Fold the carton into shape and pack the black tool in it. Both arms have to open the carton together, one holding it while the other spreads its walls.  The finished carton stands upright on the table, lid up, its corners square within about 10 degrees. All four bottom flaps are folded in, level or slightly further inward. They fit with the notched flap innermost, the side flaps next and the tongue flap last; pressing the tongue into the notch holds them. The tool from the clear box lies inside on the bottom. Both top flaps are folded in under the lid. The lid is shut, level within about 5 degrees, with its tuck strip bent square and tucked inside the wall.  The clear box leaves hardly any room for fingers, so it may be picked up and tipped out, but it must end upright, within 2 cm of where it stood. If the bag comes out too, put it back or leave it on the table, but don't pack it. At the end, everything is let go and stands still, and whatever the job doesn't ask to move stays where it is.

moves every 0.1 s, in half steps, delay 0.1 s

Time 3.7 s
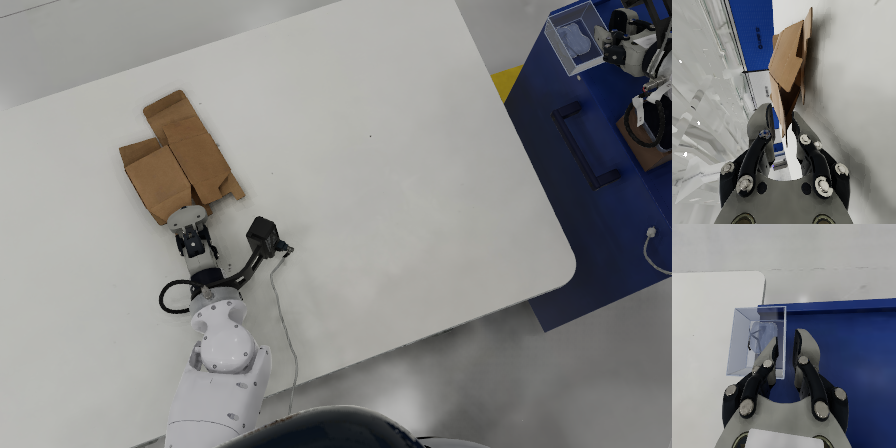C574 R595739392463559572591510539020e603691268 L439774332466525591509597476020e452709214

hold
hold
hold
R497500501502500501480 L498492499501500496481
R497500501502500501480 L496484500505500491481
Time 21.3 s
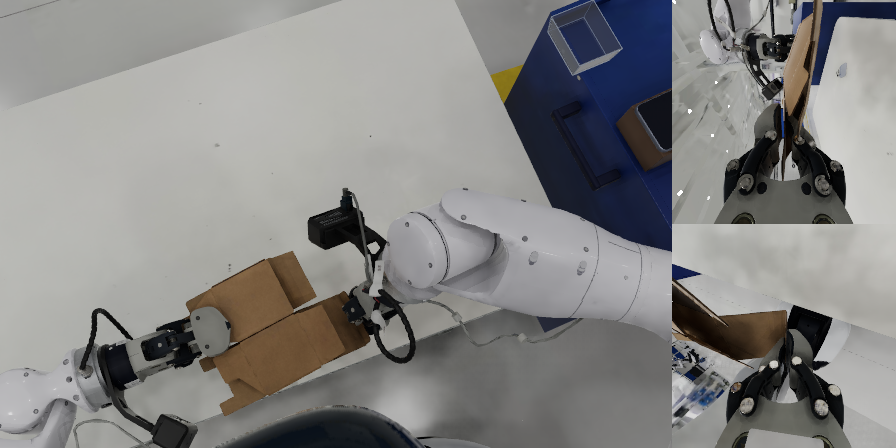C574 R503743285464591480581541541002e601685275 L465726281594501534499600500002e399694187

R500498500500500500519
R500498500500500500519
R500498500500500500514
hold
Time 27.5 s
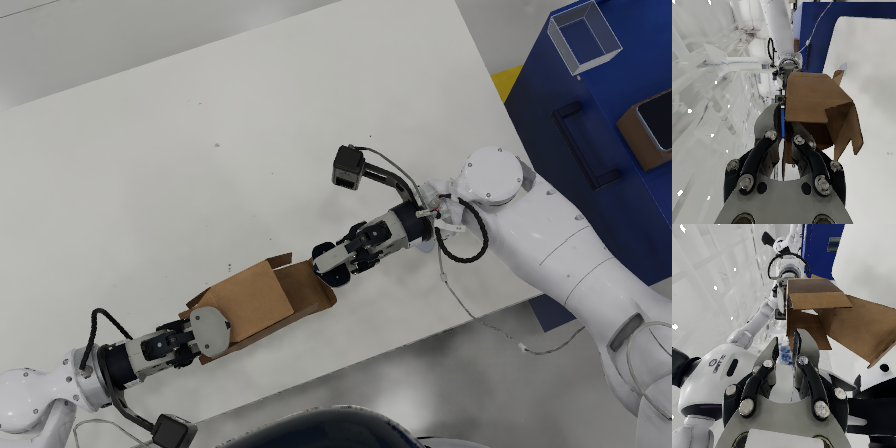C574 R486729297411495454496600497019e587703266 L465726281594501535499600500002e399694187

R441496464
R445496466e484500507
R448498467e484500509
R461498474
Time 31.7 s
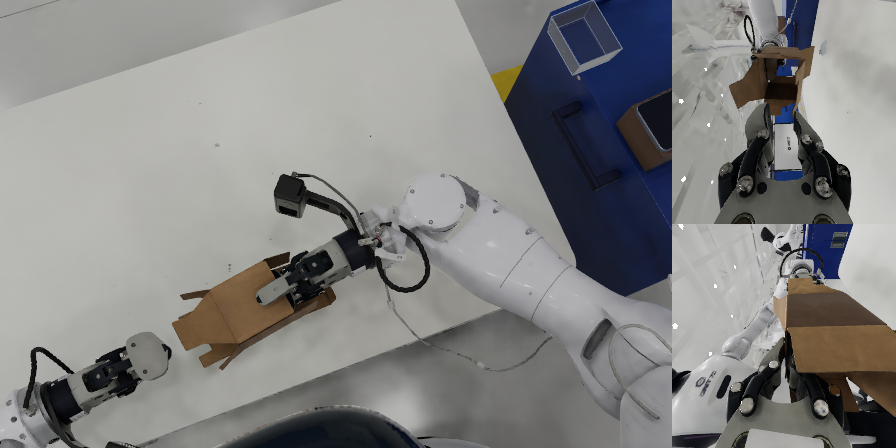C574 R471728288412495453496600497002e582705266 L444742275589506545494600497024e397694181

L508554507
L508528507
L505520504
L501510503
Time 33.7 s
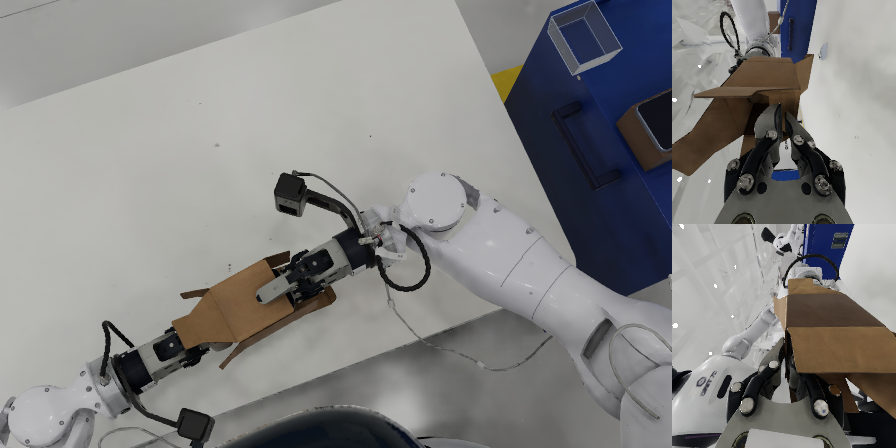C574 R471727288412494453495600497002e582705266 L463741285587509548493600495000e401697184

R501504498 L424470459
R501504498 L443472433
L490482410
L536486396
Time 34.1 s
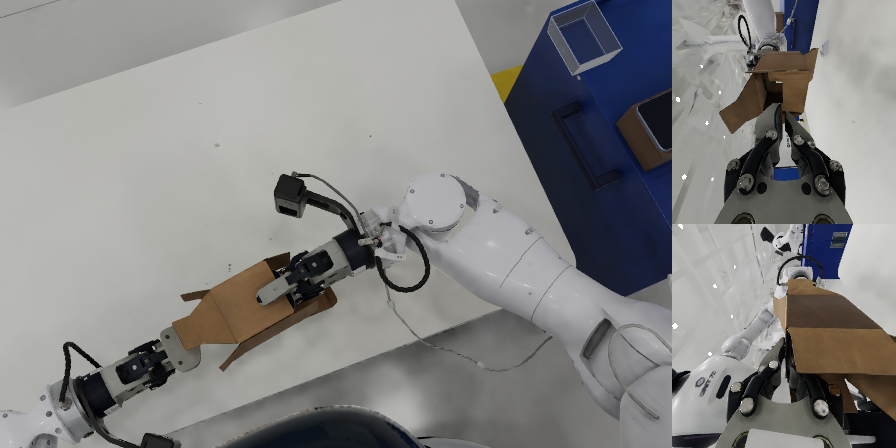C574 R471728288412495453496600497002e582705266 L455735273587508548493600496000e396691175

L550490395
L574496437
L592500480
L564496508e517526500
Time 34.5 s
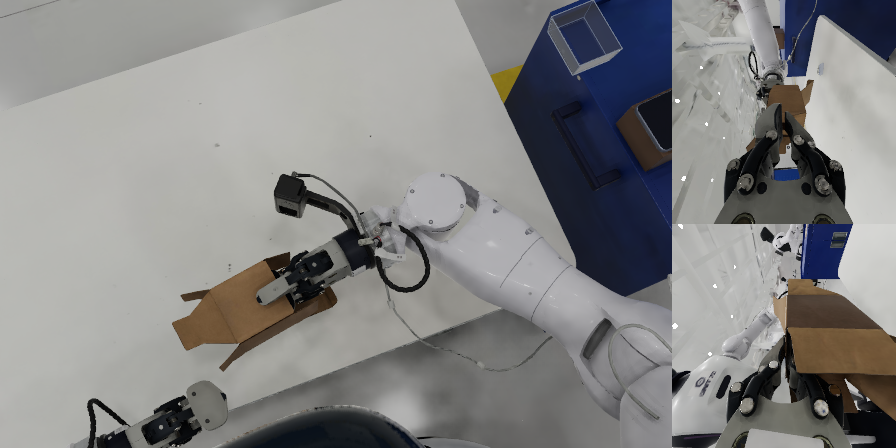C574 R471728288412495453496600497002e582705266 L468735261587509548492600496000e394688166

L529498509e514520501
L487502538
L470504561
L462500575
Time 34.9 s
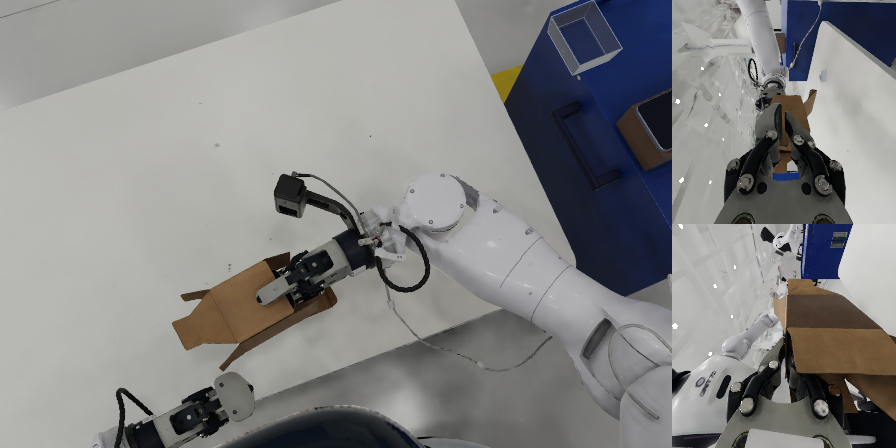C574 R471728288412495453496600497002e582705266 L469735267588508547494600495000e397693169

L463500573
L476500568
L486500563
L496500539
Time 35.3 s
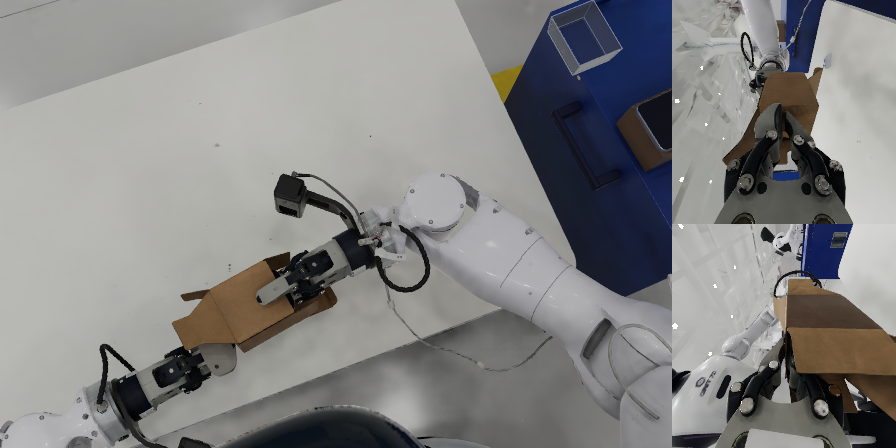C574 R471728288412495453496600497002e582705266 L465735279588508547493600496000e399695177

L495500517
L452494492
L411488476
L395496517500496504500
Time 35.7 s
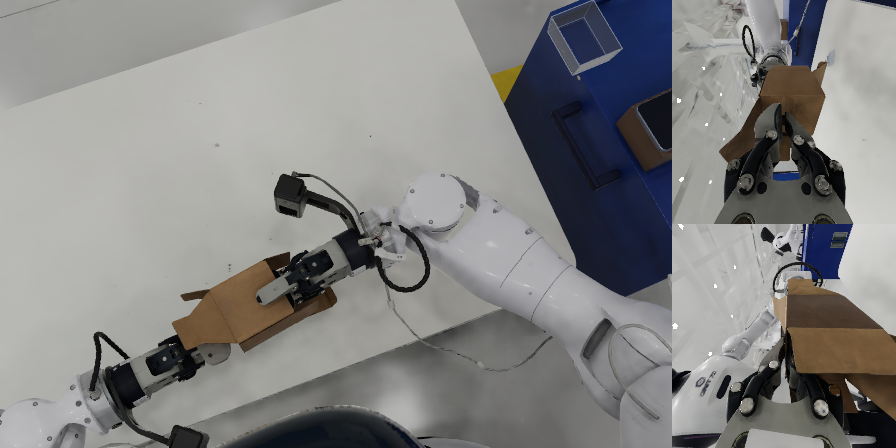C574 R471728288412495453496600497002e582705266 L457733278588507547494600496000e399695182

L412500560
L429496595
L433500605
L482502600
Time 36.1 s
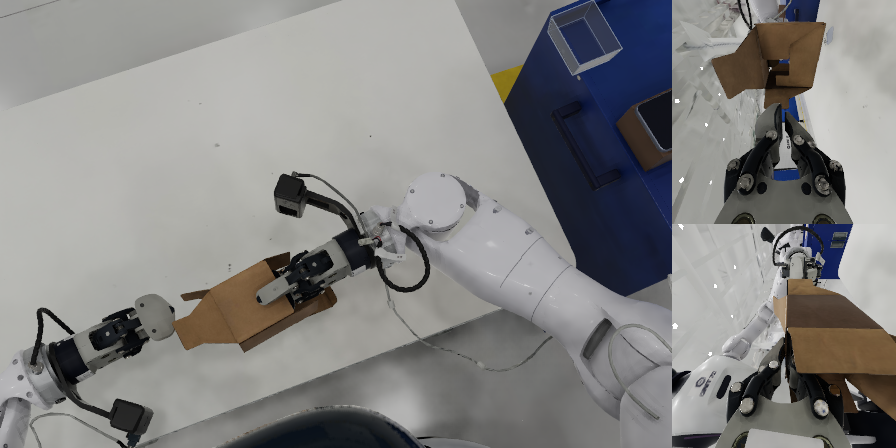C574 R471728288412495453496600497002e582705266 L443734293588509546493600496000e401695192

L529504591
L539506548
L522504515
L519504473
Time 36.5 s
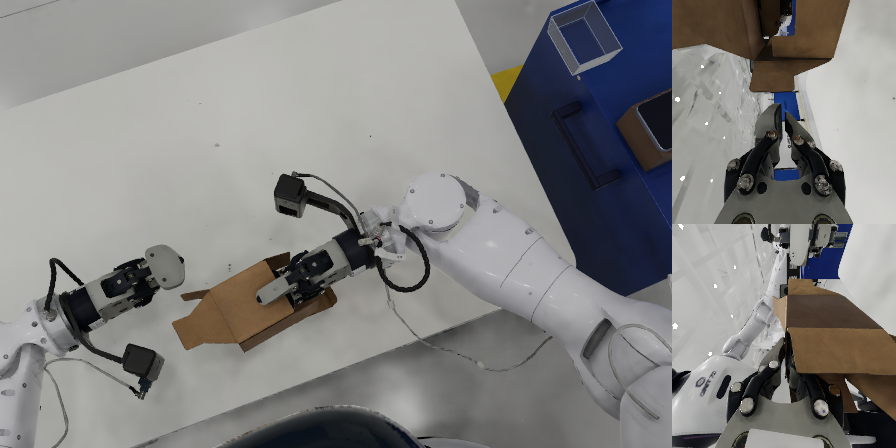C574 R471728288412495453496600497002e582705266 L448734304587508548493600497000e406696202

L534504445
L543508429
L546504432
L545504445
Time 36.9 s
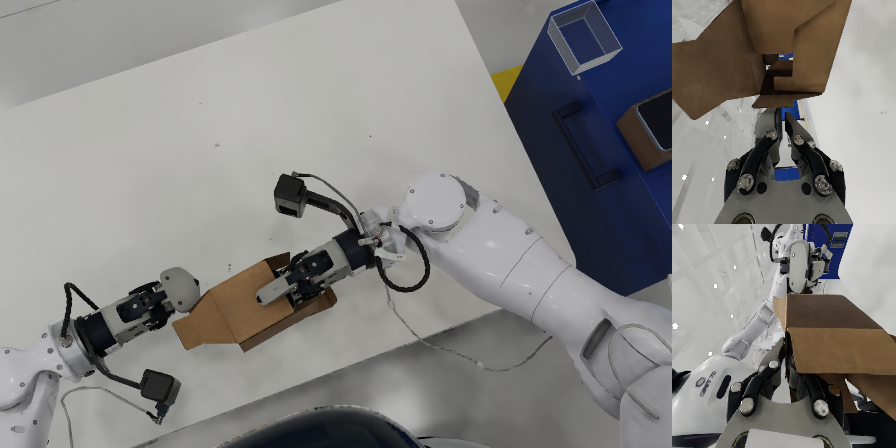C574 R471728288412495453496600497002e582705266 L455734293587508549493600497000e402696192

L545506457
L530504477
L515504489
L462496470
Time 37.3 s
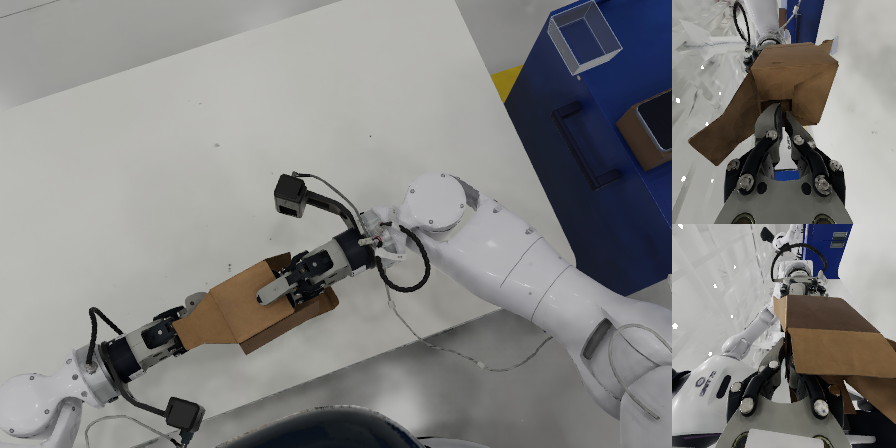C574 R471728288412495453496600497002e582705266 L461734288588508548493600496000e400696184

L424488442
L414468441
L432446450
L470414473
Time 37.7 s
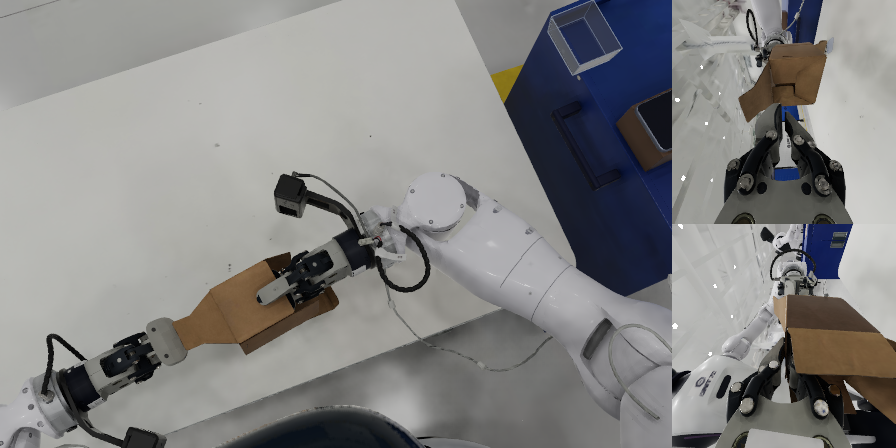C574 R471728288412495453496600497002e582705266 L447728277588508548493600496000e395690177

L498396493e477462461
L521410506e488480480
L522440511
L519470507
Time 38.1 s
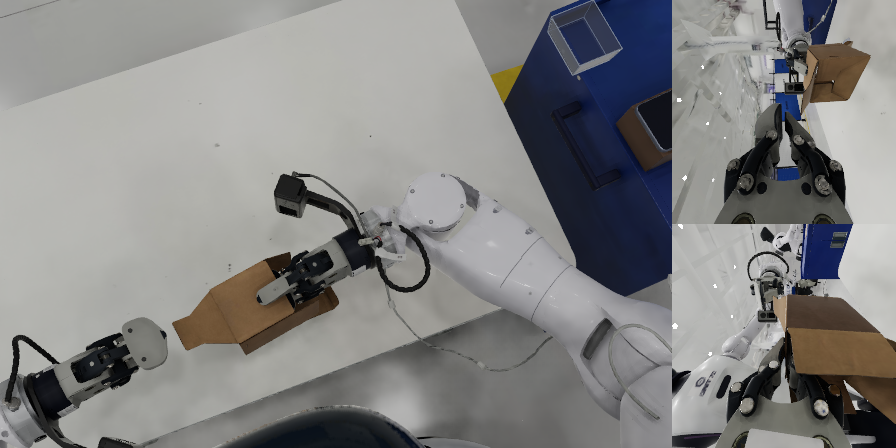C574 R471728288412495453496600497002e582705266 L450712277588509548493600496000e391684171

L510478506
L502490505
L499494504
L497498503
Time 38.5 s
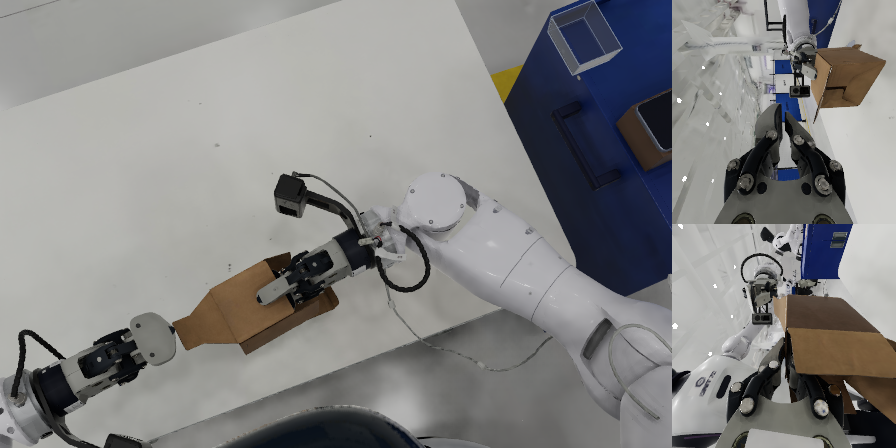C574 R471728288412495453496600497002e582705266 L451709278588508547493600496000e391685172

L497498501
L497498503
L497498503
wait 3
L516518508499498497500
L534538518499496497500
L529570507
L508588495
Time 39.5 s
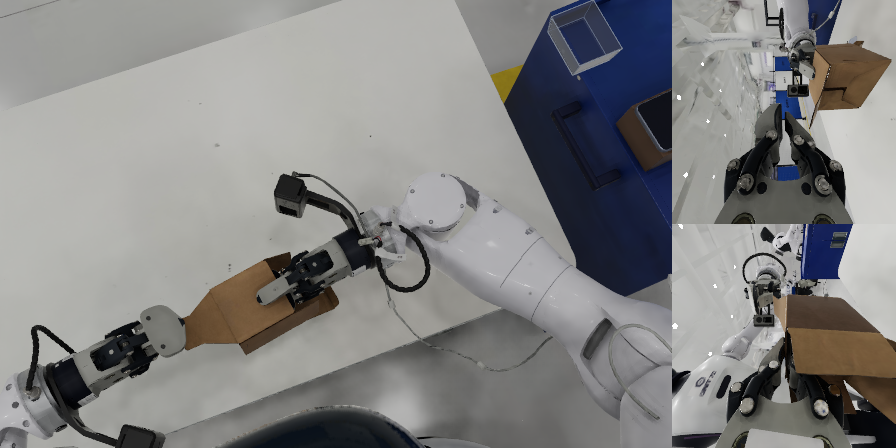C574 R471728288412495453496600497002e582705266 L454713281587508550493600496000e392687173

L503594497
L512590502
L529570509
L539556515
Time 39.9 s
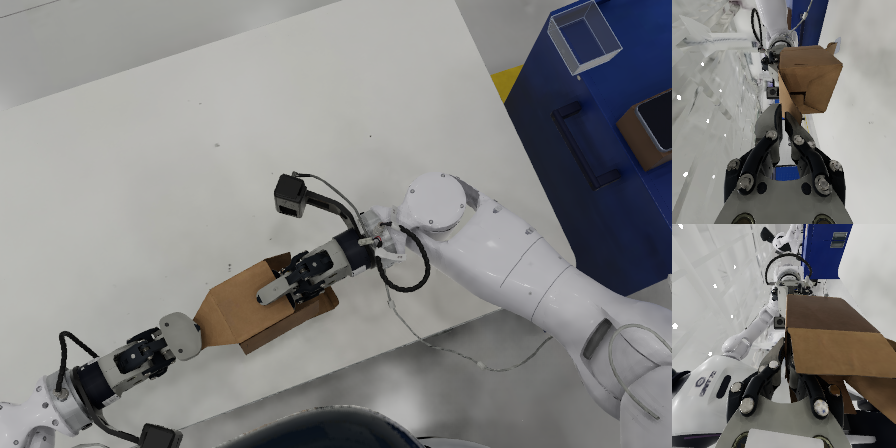C574 R471728288412495453496600497002e582705266 L456732281586508550493600496000e398694178

L546530520
L545514522
L538502519
L535502516
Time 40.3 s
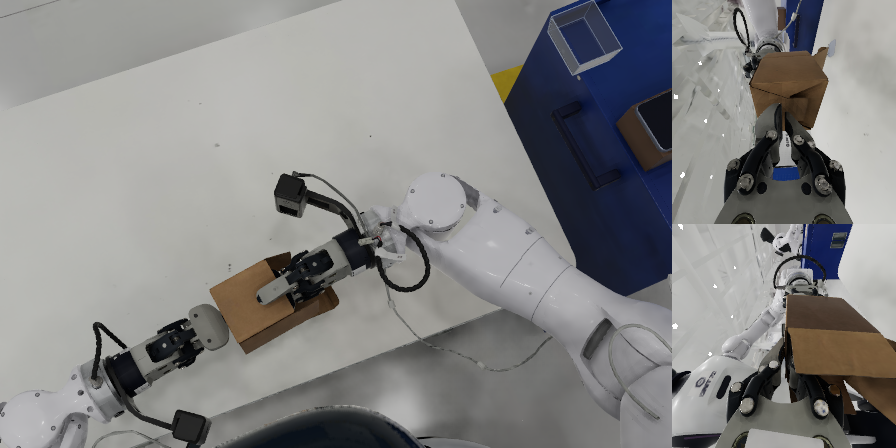C574 R471728288412495453496600497002e582705266 L464735286586508550494600495000e401698182

L523502507
L514500501
L475498482
L442496462
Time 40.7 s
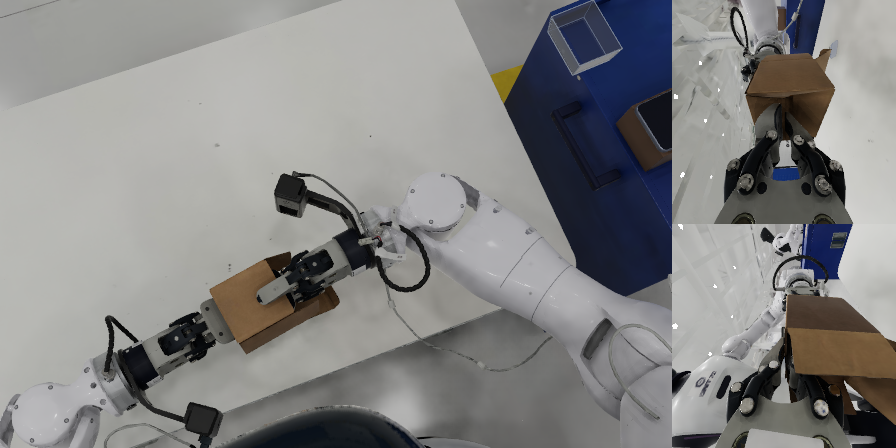C574 R471728288412495453496600497002e582705266 L465735286587507549494600496000e401698182

L429498457
L440500462
L462500472
L473502481
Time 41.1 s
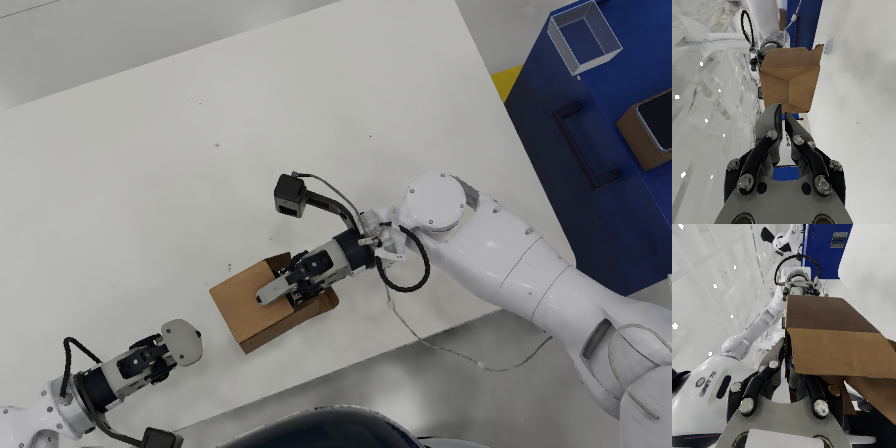C574 R471728288412495453496600497002e582705266 L452734279587508549494600496000e398695177

L487502489
L495504496
hold
hold
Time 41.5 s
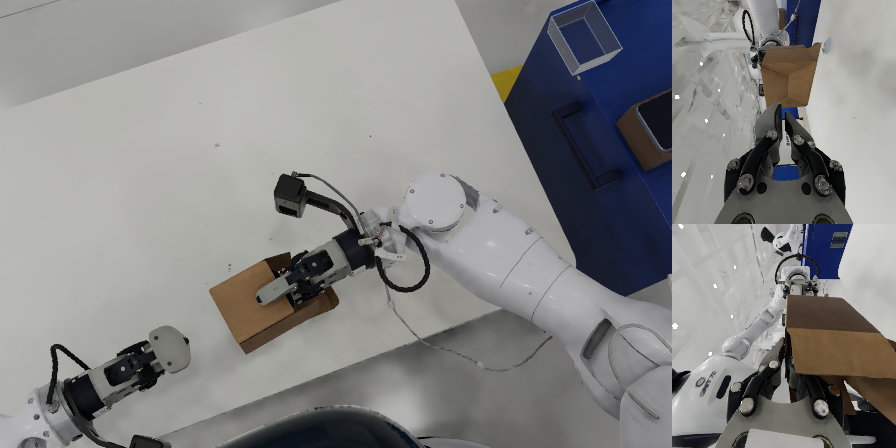C574 R471728288412495453496600497002e582704267 L450734278586508550493600495000e397694176

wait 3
R503518503514496486499 L507514498485494488540
R504534506529492470499 L509526499473488476540
R506534513535490466499 L511536498466486472540
R505532510535488466499 L511538500466484472540
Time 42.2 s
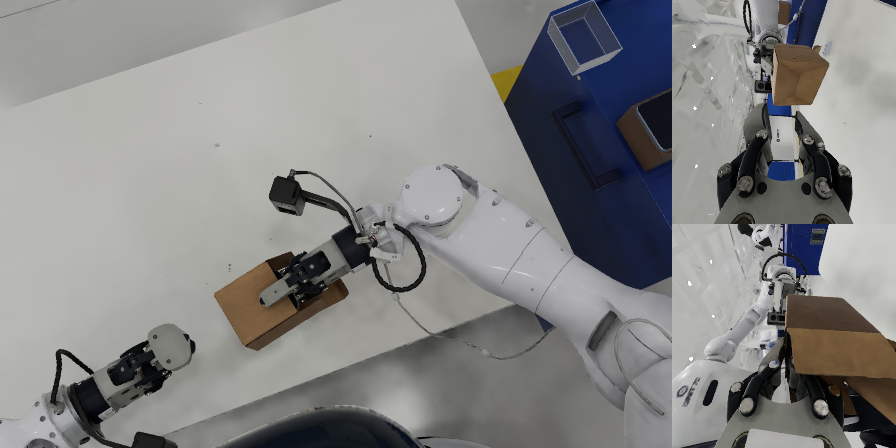C574 R472734289415517449512598513002e583701270 L451738278584504555508598480041e399696175

R505536510535490466499 L513538501468484472540
R503534510535490466499 L513538499465486474540
R505534508535488466499 L513538499465486474540
R503532510535488466499 L511536498468486472532
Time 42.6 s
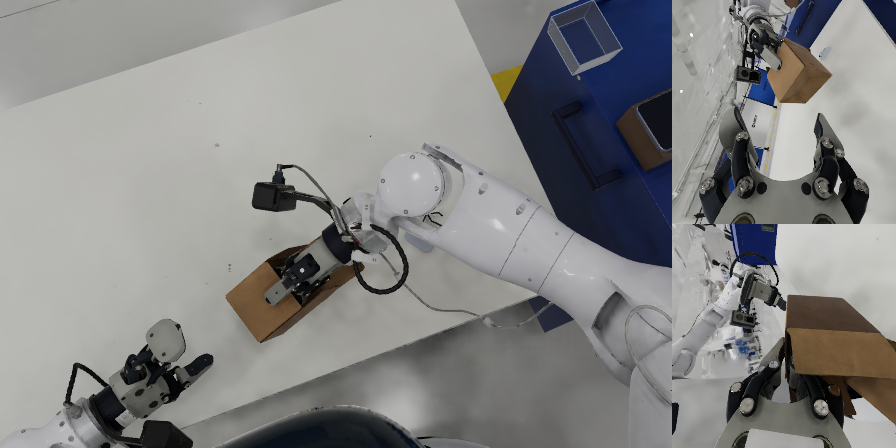C574 R474743291428550451535586537002e582696276 L453745278578502563530587460098e402699173

R503534510535488466499 L515536499466486472518
R503534510534488468499 L514538501466486472506
R502534507532488467499 L517536505468486472500
R502534507533488466499 L519540505468486472500
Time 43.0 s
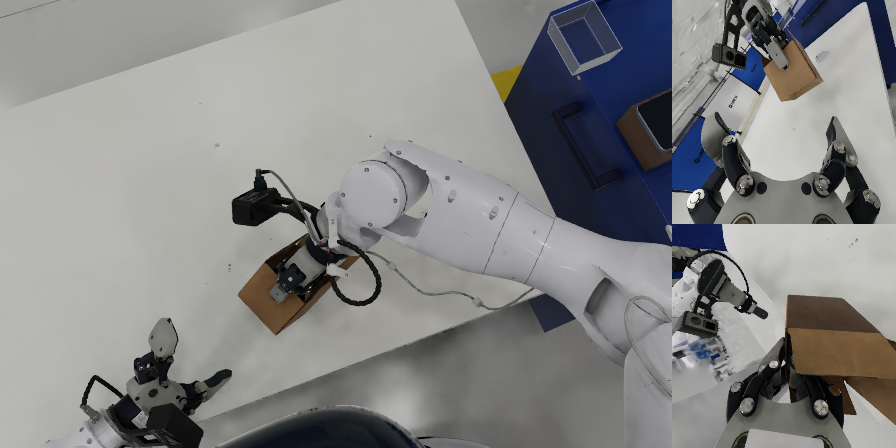C574 R476751294448577462551563559002e578691281 L456752279571503570551567446115e406703171

R500536504535486466499 L522540509468486472500
R500538504535486466499 L526540510465486474500
R499544504533488466499 L529540513465486474500
R497548503533488466499 L532540517468486472500
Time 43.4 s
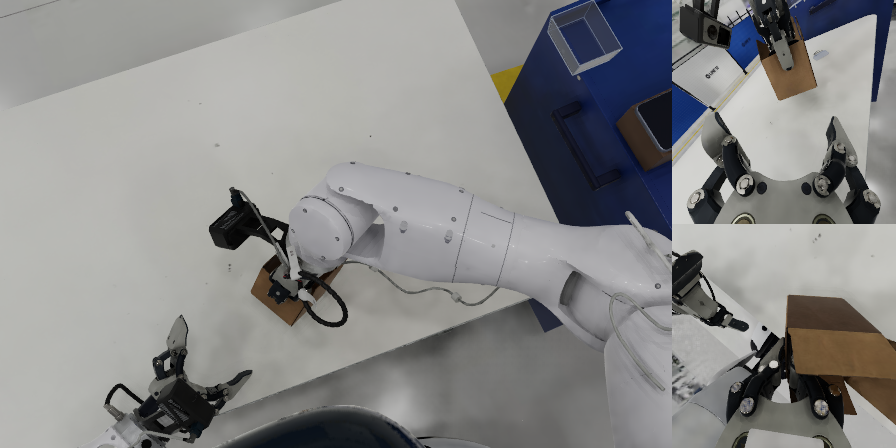C574 R477760296472594480557533575002e568688284 L461760281564508576568540439115e412707171

R495554502532488467499 L534542518468486472500
R493556502529488469499 L534544518468484472500
R496544500516492481499 L532538517471486476500e543526504
R497530501507496492499 L528534515475490477500
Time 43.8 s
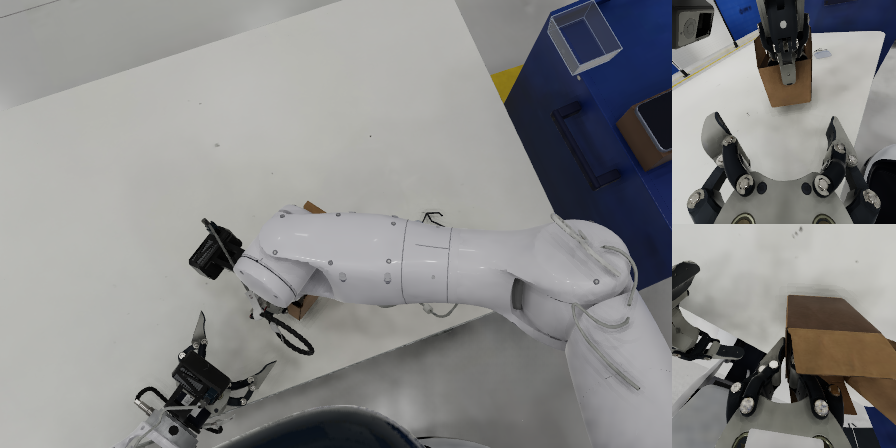C574 R476770295493600497555507583002e557687285 L468769285558514580579512440115e418711172

R500516504e492490505 L516522513482492485500
R500506500e495486509 L512516509488494491500
R500500504 L507508503495498496500
R499500504 L503504499
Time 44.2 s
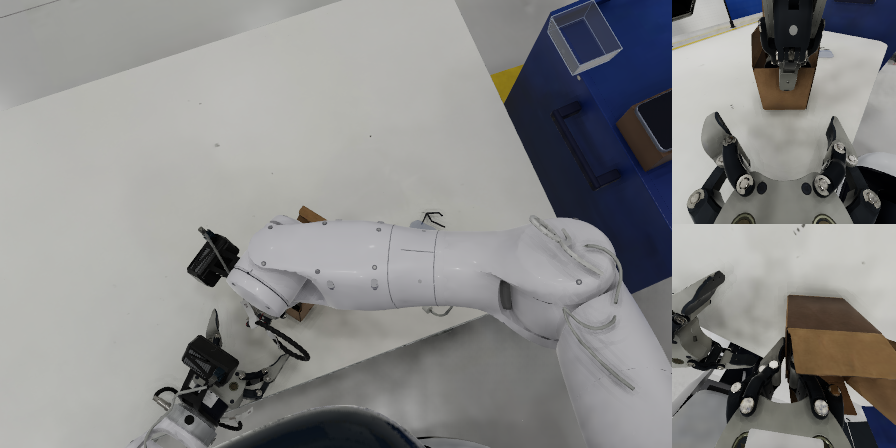C574 R476772296494600498555505583002e555686285 L470772287556516581583500444115e423714173

L500502500
L500500500
hold
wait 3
R500500500500500500514
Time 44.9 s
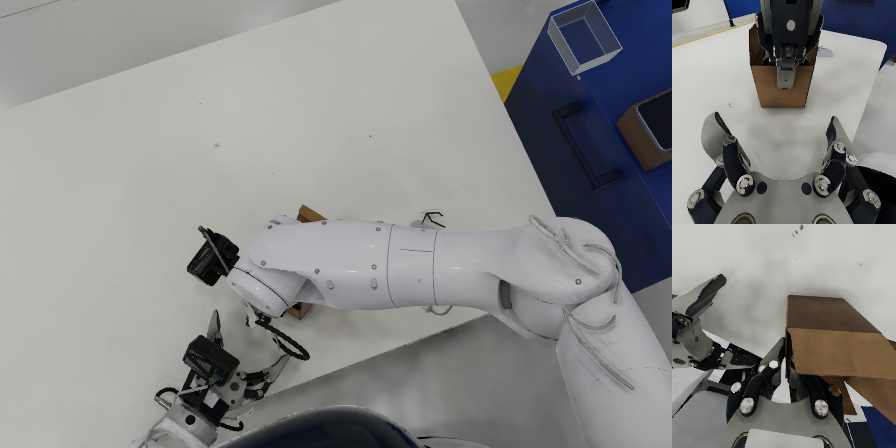C574 R476772296494600499555505583002e555686285 L470772287556517581582500443115e423714173

R500500500500500500512
R500500500500500500508
hold
hold
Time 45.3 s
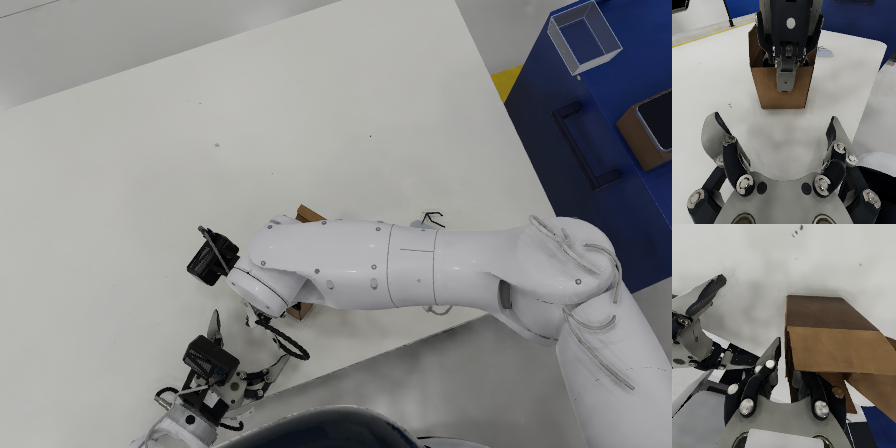C574 R476772296494600499555505583013e555685286 L470772287556517581582500443115e423714173

hold
R500468500
R500436500
R497408503
R496398505
R514400514
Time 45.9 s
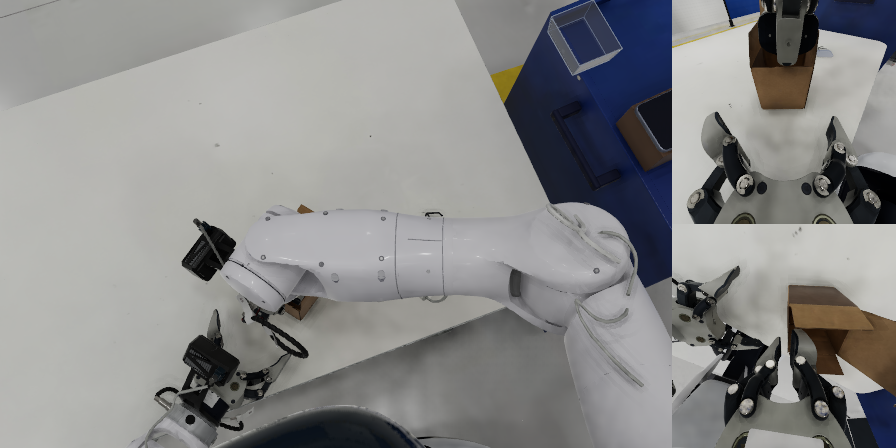C574 R476757296494600498555505583013e558679289 L470772287556517581582500443115e423714173

R532406521e540430529
R566438539500498500500e563434525 L514502520
R588466556 L526504538
R602494557501498496500 L531502547
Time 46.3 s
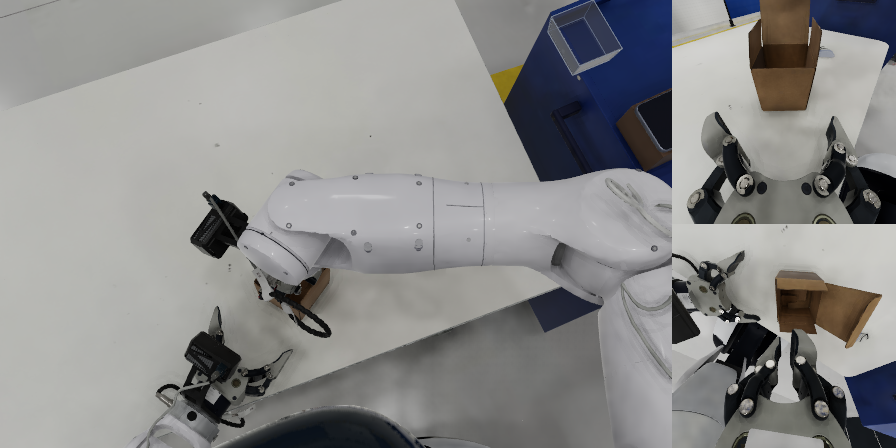C574 R488744303494600498554505584013e568669293 L472772291556516581582500443115e425715176

R601502550 L528506545500498500500
R600520547501498496500e572478492 L525506540
R595534548e562480490 L525506535
R592550545500498496500 L521504534
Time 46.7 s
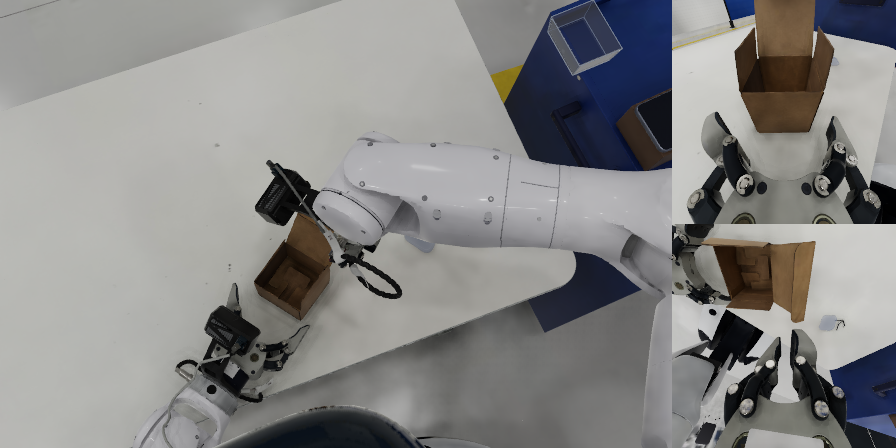C574 R507747312495600499552504585013e582666291 L478773299555516582583500444115e430716184

R588560543 L521504534
R585568540500500496500 L514504520
R586572538 L504502506
R584572537500500496500
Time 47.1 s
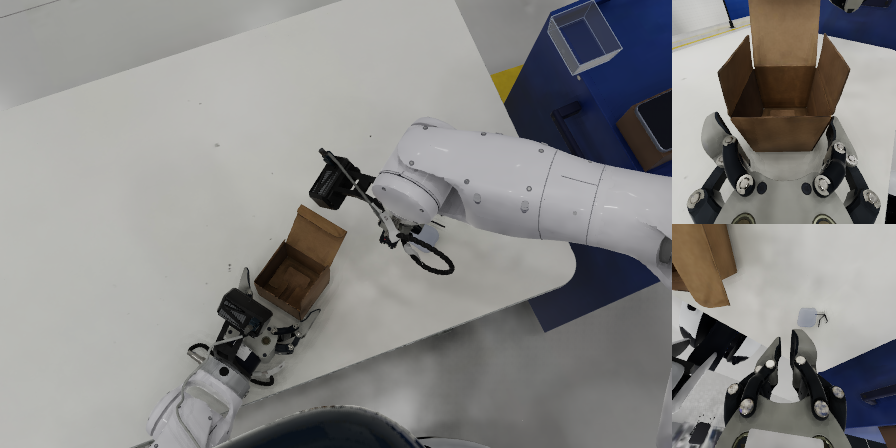C574 R522759321497600499551503586013e590667289 L481773303555516582583500444115e433716188

R586572538
R576562532500498496500
R568556529
R548540521
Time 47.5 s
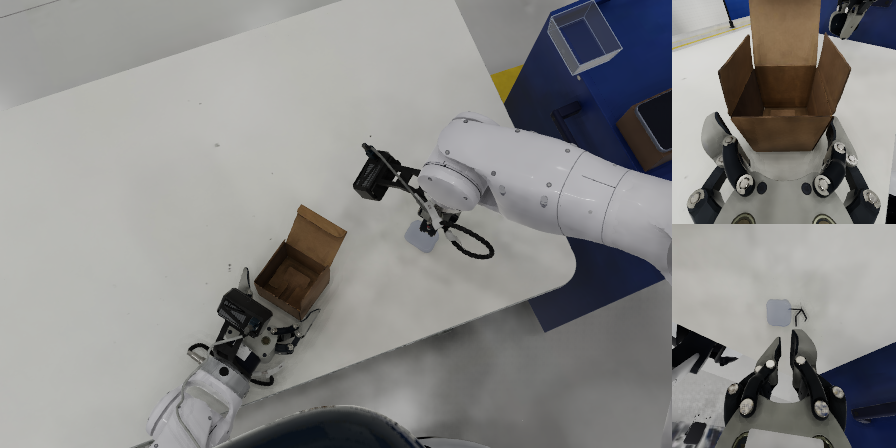C574 R536771328498600499550502587013e593669287 L480773303555516582583500444115e433716188

R536528512
R517512505
R508506501
hold
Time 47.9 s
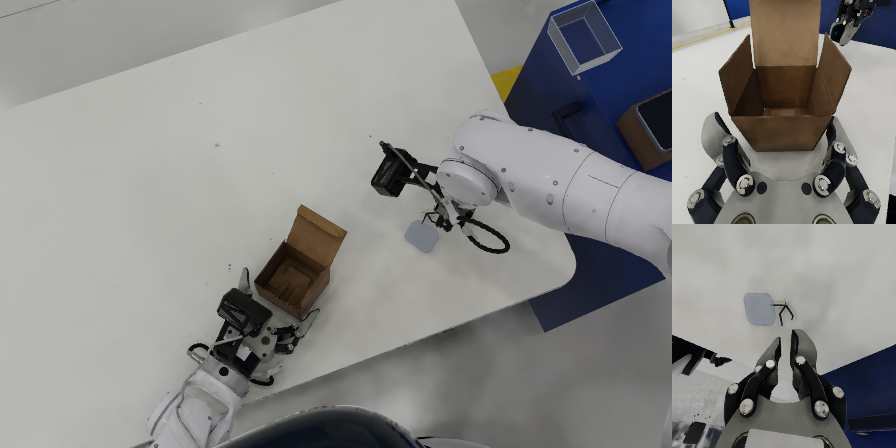C574 R541775330499600499550502586013e593671286 L480773303555516582583500444115e433716188

hold
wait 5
R486518499500486500500
R473536498502474501500
R479540494500482500500
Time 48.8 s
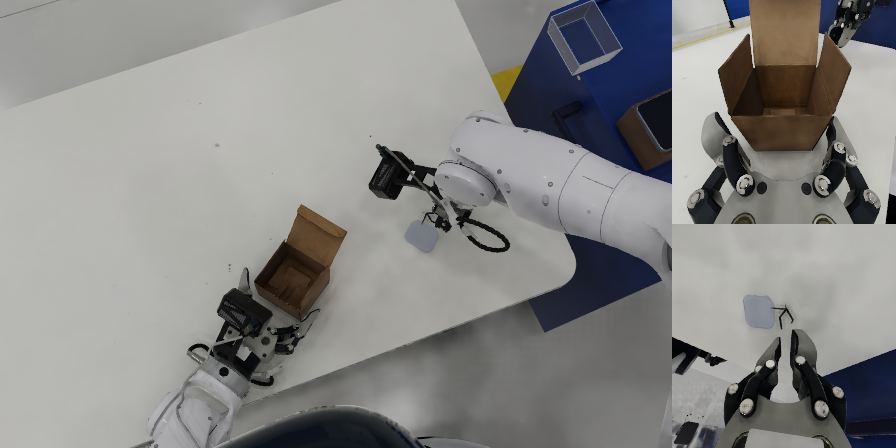C574 R539777331499600499544501590013e591671287 L480773303555516582583500444115e433716188

R495534496498494499500
R502520501
R502508501
hold
